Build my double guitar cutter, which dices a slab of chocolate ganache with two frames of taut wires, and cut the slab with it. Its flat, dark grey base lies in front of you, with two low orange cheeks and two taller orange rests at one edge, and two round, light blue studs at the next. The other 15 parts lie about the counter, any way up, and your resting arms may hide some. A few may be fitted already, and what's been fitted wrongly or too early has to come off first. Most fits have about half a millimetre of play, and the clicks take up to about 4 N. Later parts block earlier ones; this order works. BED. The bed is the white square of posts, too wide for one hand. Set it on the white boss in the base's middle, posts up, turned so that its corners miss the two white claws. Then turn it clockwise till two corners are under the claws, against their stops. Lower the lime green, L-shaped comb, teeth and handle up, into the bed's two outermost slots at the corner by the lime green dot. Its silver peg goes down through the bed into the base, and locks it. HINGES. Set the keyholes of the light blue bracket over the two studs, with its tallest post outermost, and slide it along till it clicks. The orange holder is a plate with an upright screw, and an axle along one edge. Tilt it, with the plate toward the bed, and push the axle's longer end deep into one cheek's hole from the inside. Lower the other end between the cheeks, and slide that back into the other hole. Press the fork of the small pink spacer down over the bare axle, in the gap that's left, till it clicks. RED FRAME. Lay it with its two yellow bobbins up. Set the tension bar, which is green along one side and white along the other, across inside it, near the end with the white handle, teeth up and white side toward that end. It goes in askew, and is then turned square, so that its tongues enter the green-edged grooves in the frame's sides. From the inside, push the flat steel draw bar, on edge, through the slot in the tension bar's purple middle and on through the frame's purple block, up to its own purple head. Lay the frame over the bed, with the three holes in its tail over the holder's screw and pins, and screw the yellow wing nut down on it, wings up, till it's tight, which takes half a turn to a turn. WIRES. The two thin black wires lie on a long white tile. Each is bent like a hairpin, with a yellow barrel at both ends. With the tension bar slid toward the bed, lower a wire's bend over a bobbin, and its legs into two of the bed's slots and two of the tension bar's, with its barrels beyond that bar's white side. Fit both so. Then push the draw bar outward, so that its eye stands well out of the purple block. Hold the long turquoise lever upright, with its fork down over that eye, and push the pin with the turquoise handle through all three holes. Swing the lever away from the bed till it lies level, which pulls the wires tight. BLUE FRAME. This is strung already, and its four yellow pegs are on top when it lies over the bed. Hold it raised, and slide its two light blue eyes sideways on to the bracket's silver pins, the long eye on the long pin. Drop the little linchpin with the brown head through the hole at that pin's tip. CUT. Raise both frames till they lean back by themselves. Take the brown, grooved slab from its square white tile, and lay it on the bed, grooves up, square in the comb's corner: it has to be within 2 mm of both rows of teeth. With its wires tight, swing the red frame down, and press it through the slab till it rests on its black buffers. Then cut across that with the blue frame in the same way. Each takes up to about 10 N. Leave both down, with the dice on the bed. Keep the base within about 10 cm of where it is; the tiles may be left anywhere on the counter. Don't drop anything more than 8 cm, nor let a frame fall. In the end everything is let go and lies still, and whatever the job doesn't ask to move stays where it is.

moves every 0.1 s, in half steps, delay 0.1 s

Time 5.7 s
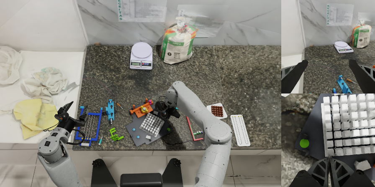C563 R539805362486597479419501559000e583714311 L428744362526525593596497474082e443773244

R501498484500526500500e531482486
R499498484502524502500e529480486
R503498482502524500500
R503500482500526500500
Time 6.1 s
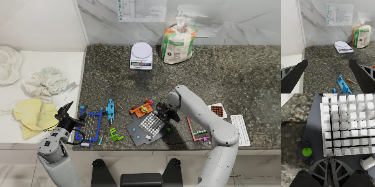C563 R539805359482597483432500573000e589712308 L428744362526525593596497474082e443773244

R499500482500524500500
R497498482500524500500
R495498482500526502500
R493498488500518502500
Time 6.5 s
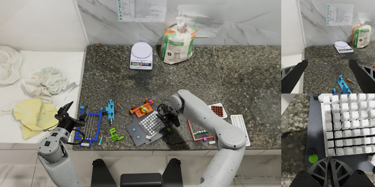C563 R539805356479597486447501585000e594711305 L428744362526525593596497474082e443773244

R493498490500508502500
R494498494
R496498498
R508488508
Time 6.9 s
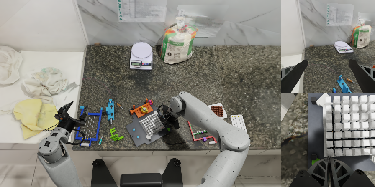C563 R539805354478597487450501587000e596711303 L428744362526525593596497474082e443773244

R519476513
R523448517
R519426517
R515414517
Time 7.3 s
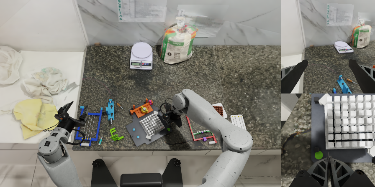C563 R543796356478597486450501587000e598708302 L428744362526525593596497474082e443773244

R517414515
R511446511
R502480508
hold
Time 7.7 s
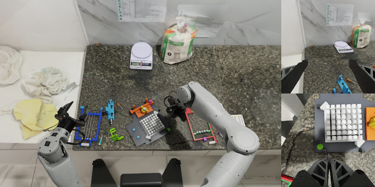C563 R545785358478597487450500587000e599704301 L428744362526525593596497474082e443773244

hold
R469508492494502506525
R443516483491504515525
R433520482491504517518
R435520482491504515500
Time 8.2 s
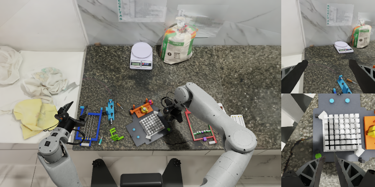C563 R536788356470594483452501588024e597706303 L428744362526525593596497474082e443773244

R431520482491502517500
R433522482489502517500
R435522482489504517500
R433522482491504517500
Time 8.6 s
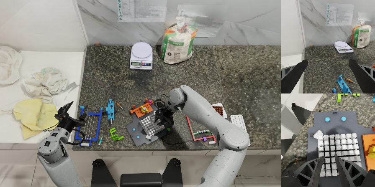C563 R522791352459588477453502588025e593711305 L428744362526525593596497474082e443773244

R435520482491504515500
R433520480489504515500
R431520480489504517500
R435522482491502517500
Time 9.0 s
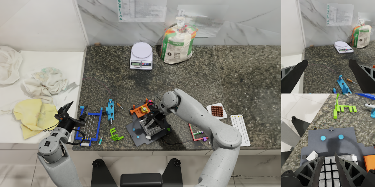C563 R508795348449581472455503589025e589717307 L428744362526525593596497474082e443773244

R435522482491502517500
R433520482489504517500
R439520484491504515500
R461514490494502508500
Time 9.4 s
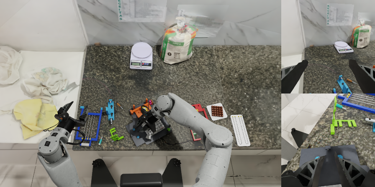C563 R495799344439572468457504590025e583723308 L428744362526525593596497474082e443773244

R469510492494502508500
R468508494494502508500
R467510492496502508500
R474508494496502506500
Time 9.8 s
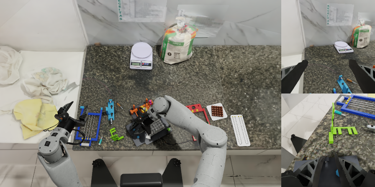C563 R489801342435568466457505590025e580726309 L428744362526525593596497474082e443773244

R480506495
R482504497498502504500
R486502497e494518494
R488504497498500504500
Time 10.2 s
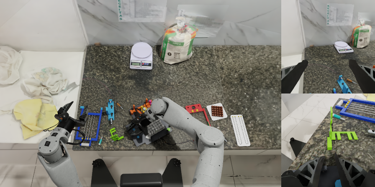C563 R486802341433566466458505591025e578729309 L428744362526525593596497474082e443773244

R486502497
R488504497498502504500
R490502497
R494502498
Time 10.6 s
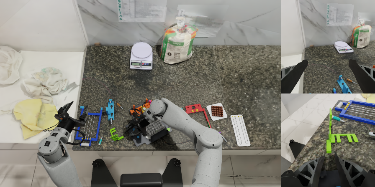C563 R484803341431564465458505591025e577731308 L428744362526525593596497474082e443773244

hold
hold
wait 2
R479518491498500500500
R461534482
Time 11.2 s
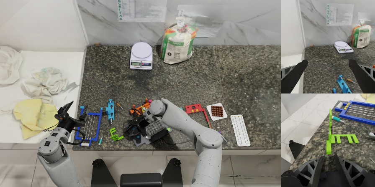C563 R482804341431563465459505591025e576732308 L428744362526525593596497474082e443773244

R463536478
R475530483
R490516493500498500475
R498506494500498500475
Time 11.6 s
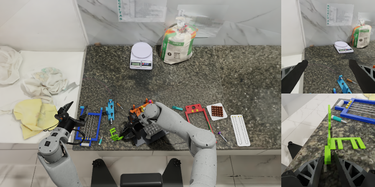C563 R476809337431563464458505591012e571735308 L428744362526525593596497474082e443773244

R504504500500500498488
R504504500500500498490
R504504500500500500490
R504504500500500500490
R502504500
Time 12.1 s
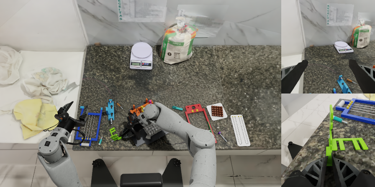C563 R476809337431563464458505590011e572734308 L428744362526525593596497474082e443773244

R502502500
R506474500500500498490
R508446502502500496490
R512426505506498492490 L526514496496506502460
R514420507509496489490 L554528493494512504460
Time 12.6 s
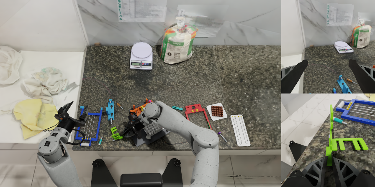C563 R478802337434566465459507591011e575730309 L430745362527526593596497473069e443773243

R521422509511496487490e532462502 L568534490492514504460
R525424509511496485490e528462502 L568536490492514504460
R523422509511498485490 L570536490492514504462
R525424511513496483490 L568536490492514504477
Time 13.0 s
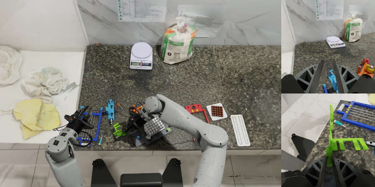C563 R484788339443576469458506591011e581722310 L443752360535532588593499463003e444773239

R529440508513496481490 L568536490492514504500
R533456510513496481490 L568536490492514504500
R537464508513496479490 L568534490492514504500
R537474510515496479490 L566534492492514506500e510500497
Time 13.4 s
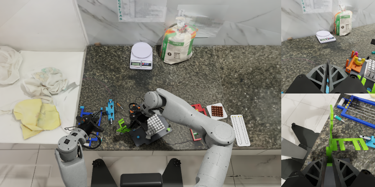C563 R492780342456586475457504590011e583713311 L457759358542537583589500455000e444773237

R535482510515496479490 L566536490492514506500e512502499
R535488508513498479490 L570532490492514504500
R535490508513496479490 L570534490492514504500
R537494508513496477490 L568536492492516504500
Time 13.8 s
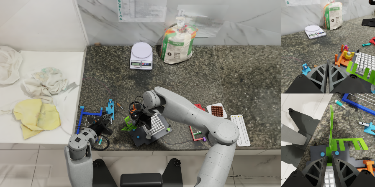C563 R500778344471594484456502590011e584706311 L470766357548544576584501446000e446773236

R535494508511496477490 L566536490492514504500
R532494506511496479490 L566534490492514504500
R535496508513496479490 L568534490492514504500
R534496506513496477490e492454500 L564534492492514506500e515504515
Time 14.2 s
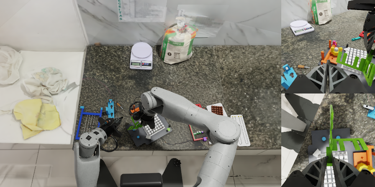C563 R508777347487599492456502590011e583699312 L483773355554549568579500438000e446773237

R543496509514496473490e486446503 L538518496496508504500e519502511
R553496515518496469490 L516502501
R555498515520496467490
R553500511518494467490
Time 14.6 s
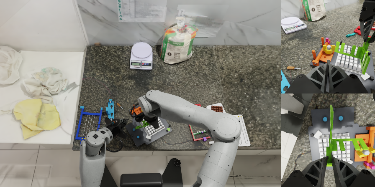C563 R519777350509600504455500589011e580691312 L488775354555552566576501436000e448774238

R553502511516494467490
R553504511516496467490e464450502 Le518502501
R530502504511496479490e470454500 Le522502503
R528502506511496481490
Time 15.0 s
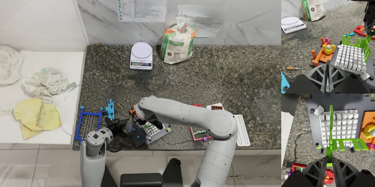C563 R528778352528595515453501588011e576684312 L488775354555551566576501435000e449774238

R531506508511498481490
R528510504509496481490
R520506503505498488490
R512510501504498492490e476482499 Le524500503
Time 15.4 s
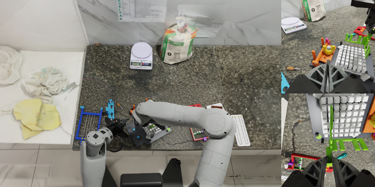C563 R534780354539590521452500588011e571681313 L488775354555552566576501435000e451774238

R508510502504498494490e476482501 Le526500502
R508508502504498494490
R504510498
R502510498500498498490
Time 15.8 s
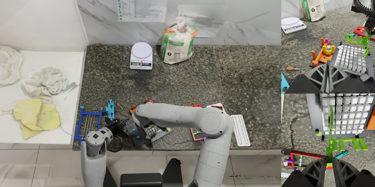C563 R536782354542588523452500588011e568679313 L488775354555551566576501435000e453774239

R502510500502498496490
R502510500e482494503 Le526500502
R500506498e486492501 Le524500503
hold
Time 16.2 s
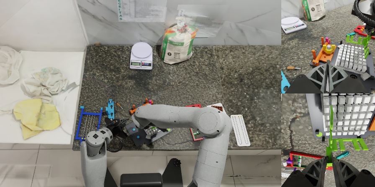C563 R537784354544587524451500587011e567680313 L488775354555551566576501435000e455774239

R496500498
R496500498
R496500498
hold
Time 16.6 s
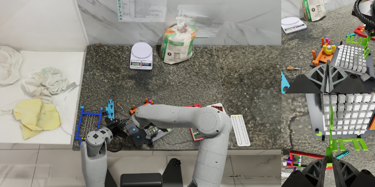C563 R537784354544587524451500587011e567679313 L488775354555552566576501435000e456774239

hold
hold
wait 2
R496506498
R492512498500496500490
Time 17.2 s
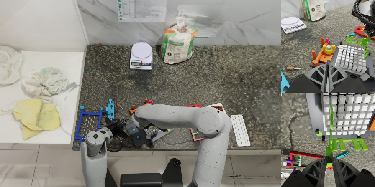C563 R537784354543587524451500587011e566680314 L488775354555551566576501435000e456774239

R494520498
R498522498
R500524500
R502526502
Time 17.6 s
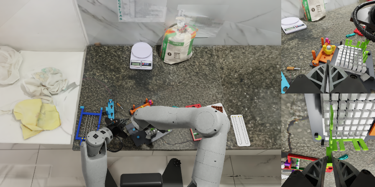C563 R536789354543587525449500586011e565682315 L488775354555551566576501435000e456774239

R500526500502502500490
R500524498
R500516498
R500512498500504500490
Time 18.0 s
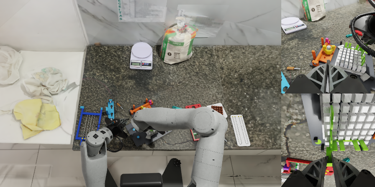C563 R536792354543587525450500587011e564685315 L488775354555551566576501435000e456774239

R500514498e486502503
R500514498e486502503
R500508500500502500490
R500510498
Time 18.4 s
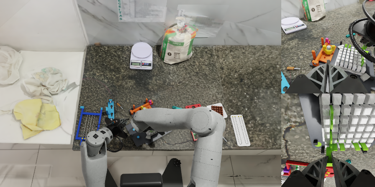C563 R536794353544587525452499588011e563685316 L488775354555551566576501435000e456774239

R500512498
R500514498
R498510498
R498506498
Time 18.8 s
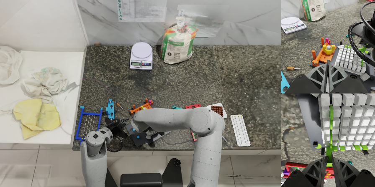C563 R536796353544587524452499588011e563686316 L488775354555551566576501435000e456774239

R500504498e490496501
R500504498e490496501
hold
hold
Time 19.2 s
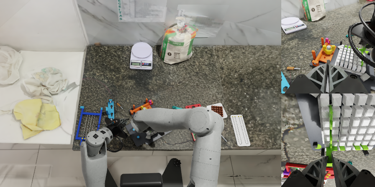C563 R536796353544587524453499588011e562686316 L488775354555551566576501435000e456774239

hold
hold
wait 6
R498500500 L513524513
L524548527
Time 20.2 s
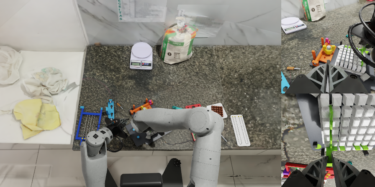C563 R536796354544587524452499588011e562686316 L488777355555551566576502436000e457774239

R500500500 L525546523
R500500500500500500514 L525544523
R500500500500500500507 L528550530
R500498500500500500505 L526544525
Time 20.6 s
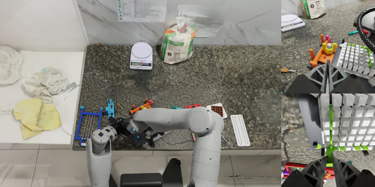C563 R536796353544587524452499588019e561685316 L493787361555551566576501436000e461774241

R488476497500498500500e484470495 L526544525498502498500
R476454495498494500500e479454489 L528550530
R480456501500494500500 L526544525
R481470511494484504529 L515518511
